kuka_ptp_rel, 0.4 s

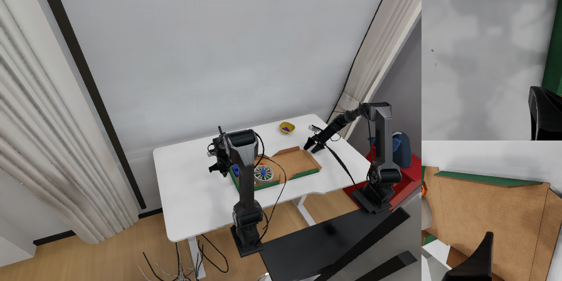R joints -18 132 -74 45 58 -52, 366 -270 47, -3 61 -79, 4 -79 -61, 85. L joints -1 105 -53 -6 42 3, 299 285 97, -2 -10 -100, 3 -99 10, 0. Camera -323 530 961, 70 -20 -69, -28 -96 -1

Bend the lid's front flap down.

R: PTP_REL {A1 2.52, A2 -2.52, A3 1.47, A4 0.71, A5 -0.15, A6 2.03}
R: GRIP(84.9)
